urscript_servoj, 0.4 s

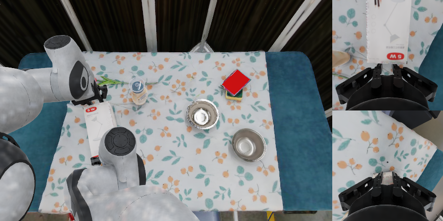R joints 59 19 -4 -134 41 163 130, 328 202 68, 0 30 -95, -37 89 28, 30. L joints 4 24 2 -120 -4 138 120, 551 299 61, -11 -4 -99, -40 92 0, 30. Camera 224 -1 843, 37 2 -93, 7 -100 1
servoj([1.0284, 0.3286, -0.0654, -2.3409, 0.7206, 2.8481, 2.2745]) # right
rq_move(166) # right
servoj([0.0679, 0.4209, 0.0298, -2.1000, -0.0732, 2.4083, 2.0974]) # left
rq_move(165) # left

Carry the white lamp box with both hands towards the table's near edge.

servoj([1.0216, 0.3588, -0.0840, -2.2914, 0.6930, 2.8147, 2.2848]) # right
servoj([0.0622, 0.3792, 0.0265, -2.1638, -0.0701, 2.4379, 2.0886]) # left
